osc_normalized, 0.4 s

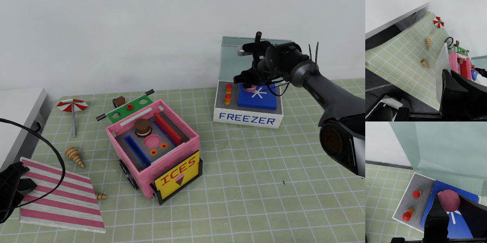R 613 -189 104, 57 12 -82, 18 -98 -1, 40. L 206 305 226, 69 -3 -72, 51 -68 53, 5. Camera 17 9 606, 66 3 -75, 0 -100 -5

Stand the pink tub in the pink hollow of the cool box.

[-0.029, 0.030, 0.183, -0.009, -0.014, 0.011, 0.29, 0.000, 0.000, 0.000, 0.000, 0.000, 0.000, 1.00]
